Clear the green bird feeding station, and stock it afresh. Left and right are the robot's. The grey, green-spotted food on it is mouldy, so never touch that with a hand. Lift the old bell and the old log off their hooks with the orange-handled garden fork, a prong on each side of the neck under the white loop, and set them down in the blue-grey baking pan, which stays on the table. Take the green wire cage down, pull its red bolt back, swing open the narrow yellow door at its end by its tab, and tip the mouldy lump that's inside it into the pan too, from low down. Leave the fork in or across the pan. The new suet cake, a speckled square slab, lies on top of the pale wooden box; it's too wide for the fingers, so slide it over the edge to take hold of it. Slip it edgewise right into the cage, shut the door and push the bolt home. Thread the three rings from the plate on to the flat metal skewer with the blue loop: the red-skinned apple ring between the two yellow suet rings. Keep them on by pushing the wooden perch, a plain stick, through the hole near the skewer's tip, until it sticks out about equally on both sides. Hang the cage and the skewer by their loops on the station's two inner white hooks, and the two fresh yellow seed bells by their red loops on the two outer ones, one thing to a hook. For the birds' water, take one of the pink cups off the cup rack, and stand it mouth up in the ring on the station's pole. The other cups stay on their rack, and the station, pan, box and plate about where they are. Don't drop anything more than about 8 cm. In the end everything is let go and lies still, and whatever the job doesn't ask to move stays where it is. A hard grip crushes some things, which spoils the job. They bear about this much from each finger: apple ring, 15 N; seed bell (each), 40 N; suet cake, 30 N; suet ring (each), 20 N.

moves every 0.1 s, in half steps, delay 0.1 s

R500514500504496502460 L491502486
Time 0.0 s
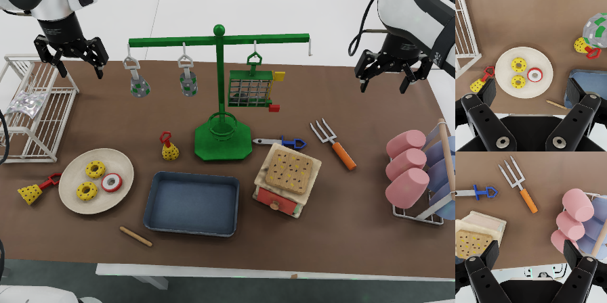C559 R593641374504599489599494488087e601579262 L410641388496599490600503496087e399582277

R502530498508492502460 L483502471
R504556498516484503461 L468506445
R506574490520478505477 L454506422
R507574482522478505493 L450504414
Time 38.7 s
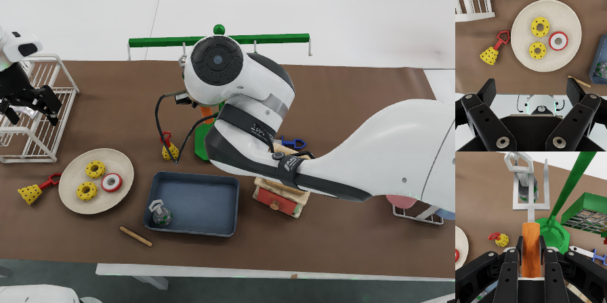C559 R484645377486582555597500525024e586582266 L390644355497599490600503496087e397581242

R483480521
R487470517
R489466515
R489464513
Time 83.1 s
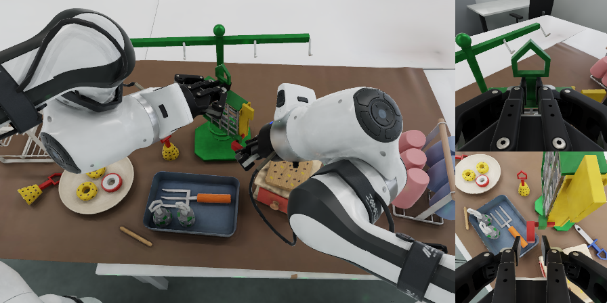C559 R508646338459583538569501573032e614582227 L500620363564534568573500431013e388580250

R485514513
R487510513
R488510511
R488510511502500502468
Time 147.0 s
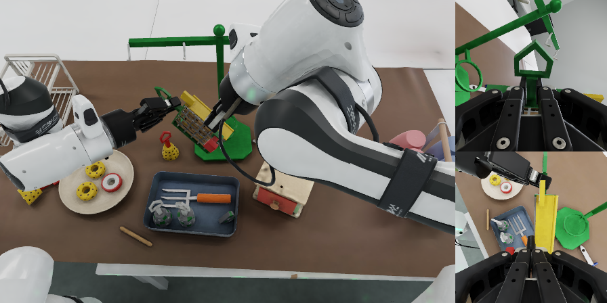C559 R491626343457587522552504585000e608578248 L472636365577516561536409479013e324632280

R522494445506510492500
R518502453506510492500
R518504463504510492500
R519502471506510494500
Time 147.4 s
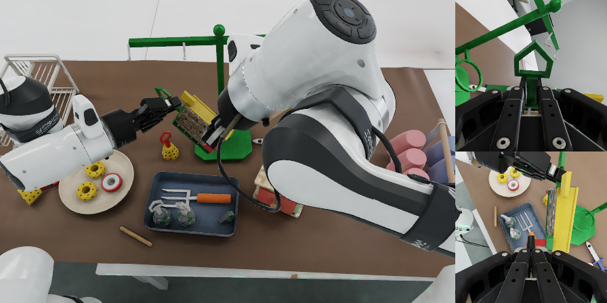C559 R490624333457588522552504585000e612578244 L472636365577516561535409479013e324632280

R521500477506510494500
R521500481506508494500
R522498489506508494500
R520498491506510494500
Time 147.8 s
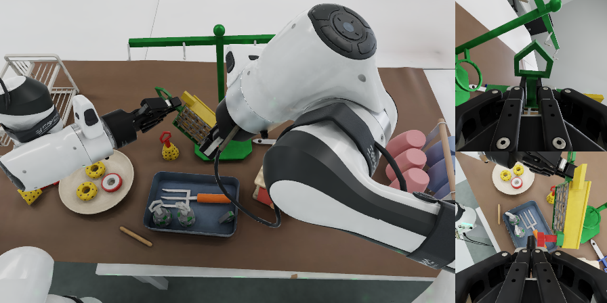C559 R490625329457588522552504585000e613579243 L472636365578516561535409479013e324632281

R520496489506510494500
R517496487506510494500
R517496487508510494500
R520496493508510494500
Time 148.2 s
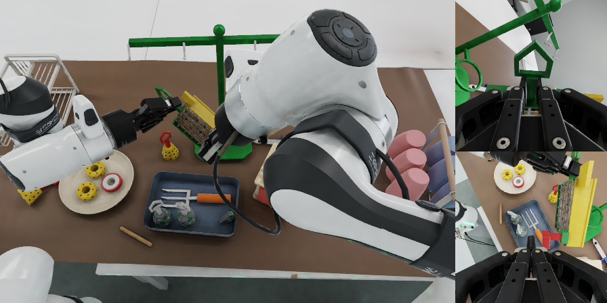C559 R489625326457588522552504585000e614579242 L472636365578516561535409479013e324632281

R522496499508510494500
R522496503506508494500
R522496507506508494500
R520496505506508496500
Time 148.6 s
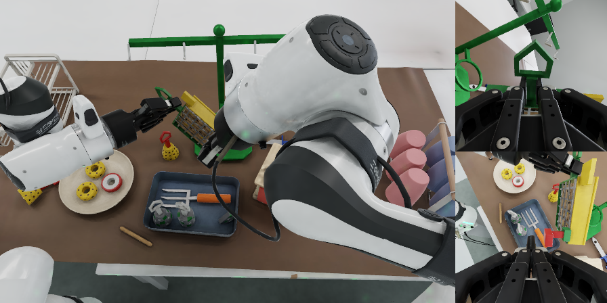C559 R490625325458588523553503585000e614579241 L472637365577516561535409479013e324632281

R516498501504506496500
R510500500
R504500500
hold
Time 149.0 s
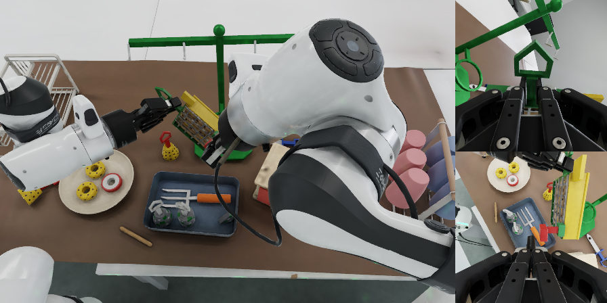C559 R492624326461588526556500583000e615579239 L472637365577516561535409480013e324632281

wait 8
R494506502
R492510504
R486522509
R482532511
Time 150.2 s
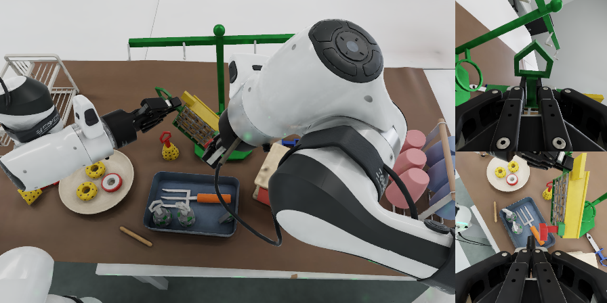C559 R492625326461588526556500583000e615579239 L472637365577516561536409480013e324632281

R477538513
R473542515
R475536515
R478528511
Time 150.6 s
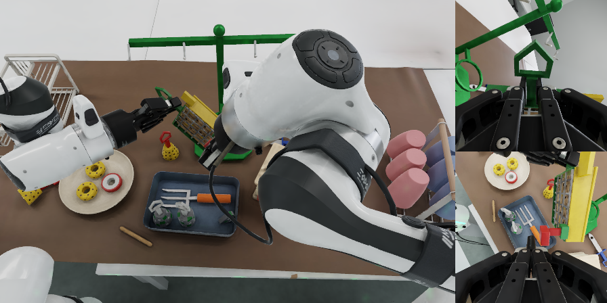C559 R490630327462589525556500583000e613579241 L472637365577516561536409480013e324632281

R484516507
R488506505
R492502504
R494500506
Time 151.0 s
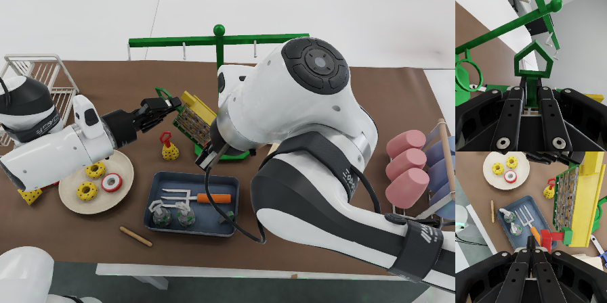C559 R489633328463589525556500583000e611579242 L472637365577516561536409480013e324632281

R499500512
R501500516
R505500522
R507500526
R509500530
R511500530
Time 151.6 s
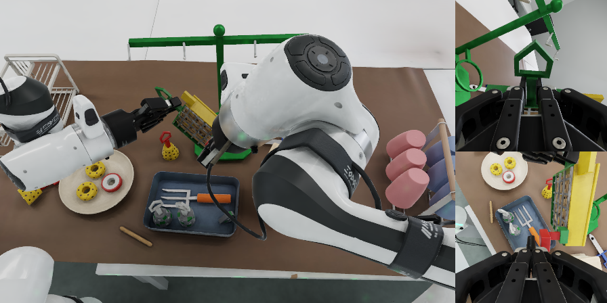C559 R490633330463589526557500582000e611579242 L472637366577516561536409480013e324632281

R509500530502496504500
R509500528502494504500
R505500524502494504500
R503500522502494504500
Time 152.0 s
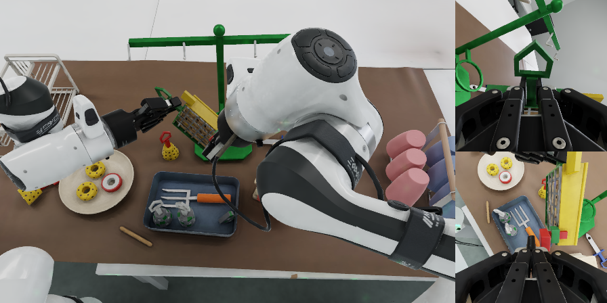C559 R492633333463589526557500582000e611579243 L472637366577517561536409480013e324632281

R501500518502496504500
R499500516502496504500
R499500514502496504500
R499500514502496504500
R496500510502496504500
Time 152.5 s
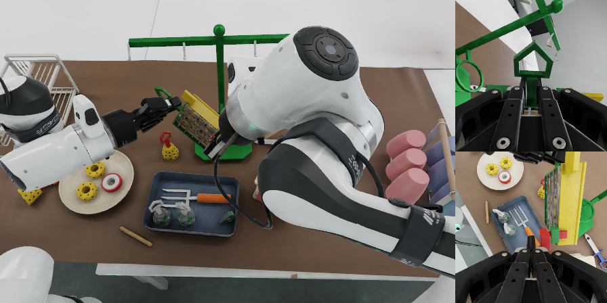C559 R492633333463589526557500582000e611579243 L472637366577517562536409480013e324632281

R494498506
R496486492
R497474480
R503456470
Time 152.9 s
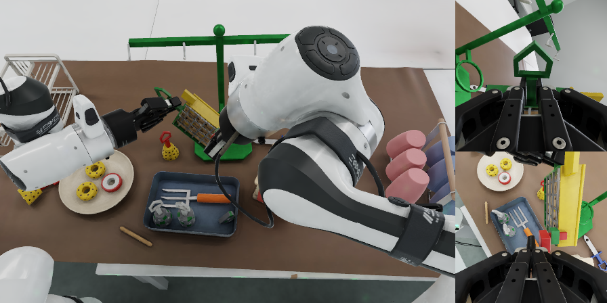C559 R492632334462589526556499583000e612579243 L472637366577517562536409480013e324632281

R508436460
R514432457
R516436457 L498502506
R512456463 L498502506
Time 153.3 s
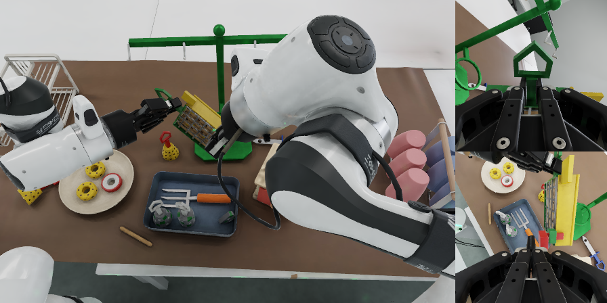C559 R493626331461588527555499583000e613579241 L472636365578516560535409479013e324632281

R507474472 L498502506
R501488478 L498502506
R499494480 L498502506
R499494480 L498502506
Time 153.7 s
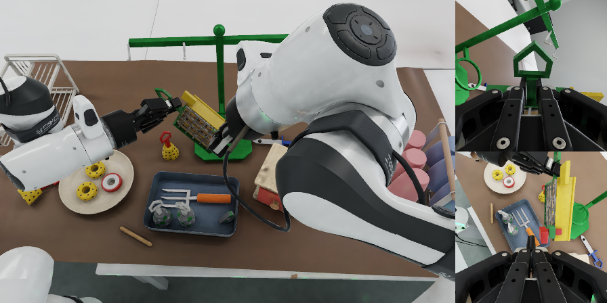C559 R494622330460588527555499583000e615579240 L472636365578516561535409479013e324632281

R499494480 L498500504
R497492482
R499492488
R500494492
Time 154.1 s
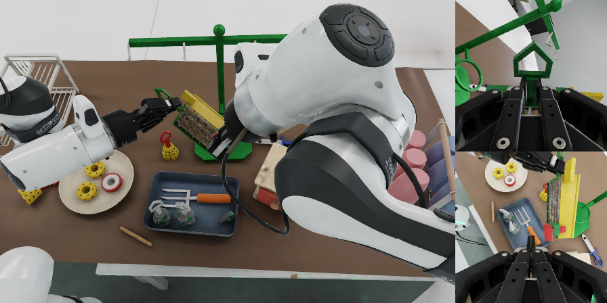C559 R494622328461588527555499584000e615579239 L472637365577516561535409480013e324632281

R502496496
hold
hold
hold
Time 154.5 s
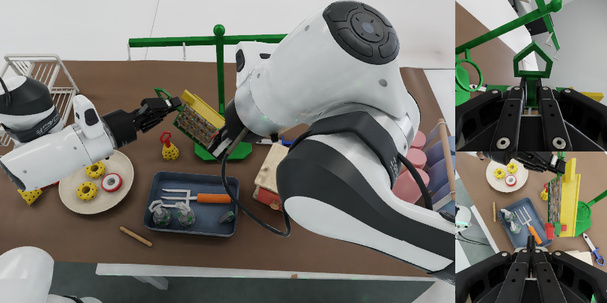C559 R494621327461588526556500583000e615579239 L472637365577516561535409480013e324632281

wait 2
R506490498
R514480495
R530480503500496496530
R545486512500494494530
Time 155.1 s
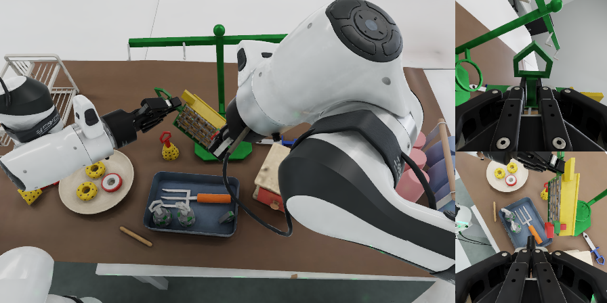C559 R495620327461588526556500583000e616580239 L472637365577516561535409480013e324632281

R553512530500490492530
R556538546500484490517
R552556554499484488500
R551572556497482488500
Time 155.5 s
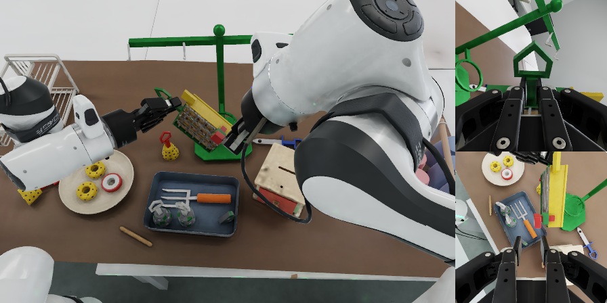C559 R503621330464590524554499584030e617580238 L472637365577516561535409480013e324632281

R546580554497482486500
R543584556497482486500
R528568545500486490500
R528566547500486490500
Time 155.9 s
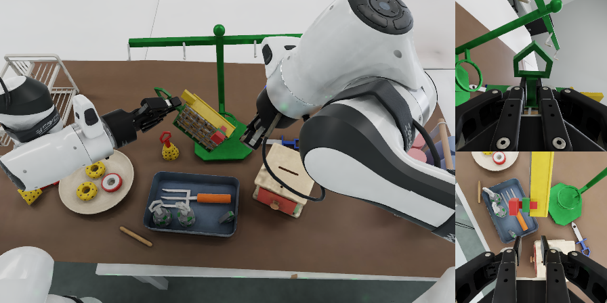C559 R511630337468593520549497587030e617580240 L472636365577516561535409480013e324632281

R530568551502484490500
R537576558501482488500
R528564553504486492500
R528568555504486490500
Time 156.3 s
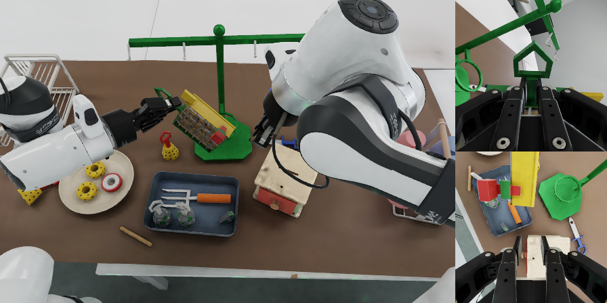C559 R516638342472595517544497590030e615579242 L472636365577516561535409480013e324632281

R531570557504484490500
R537578562503482488500
R530566555504486490500
R533568557506486490500
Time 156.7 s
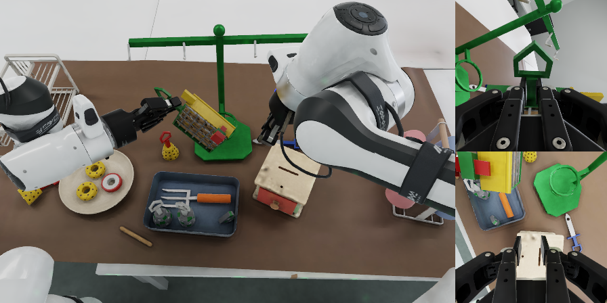C559 R521647349476596514540496592030e613579246 L472636365577516561535409480013e324632281

R535572557505484488500
R541578562505482486500
R534568555505484488500
R537570556505484486500
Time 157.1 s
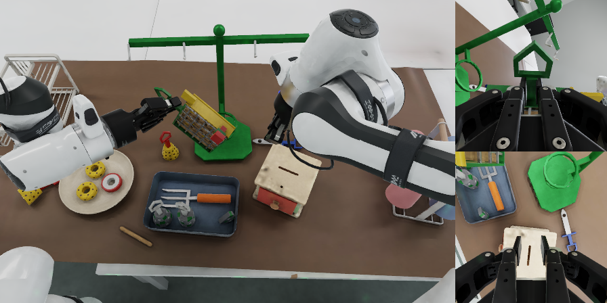C559 R526655355479597512535496593030e610578249 L472636365577516561535409480013e324632281

R537572558505484486500
R543578564505482484500
R537566556505484486500
R539570558505484486500
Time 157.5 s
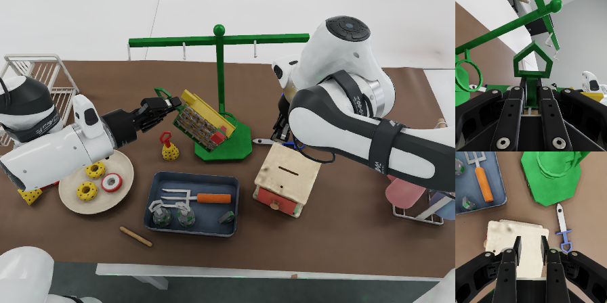C559 R532664360482598511531495595030e606578253 L472636365577516561535409480013e324632281

R539570562505482484500
R545576568505482484500
R537562558505484486500
R537564562505484484500
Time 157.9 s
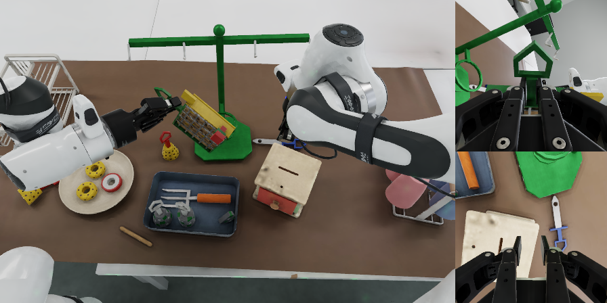C559 R537673366486599509526495596030e602578258 L472636365577516561535409480013e324632281

R537566566505482484500
R541572572505480482500
R535562564505482484500
R535566564503484484500
